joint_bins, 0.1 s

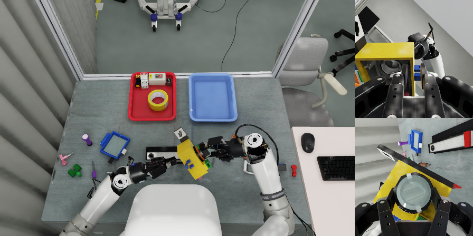R joints -32 -28 16 -94 -13 40 78, 410 -133 284, 10 87 -49, -16 -47 -87, 63. L joints -17 24 -35 -101 -1 -26 -27, 356 -7 311, 27 -94 19, -71 -6 70, 23. Camera -14 -23 1292, 49 0 -87, 1 -100 0

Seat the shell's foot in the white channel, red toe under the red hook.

128 128 128 128 128 128 128 64 125 126 126 135 132 123 125 62
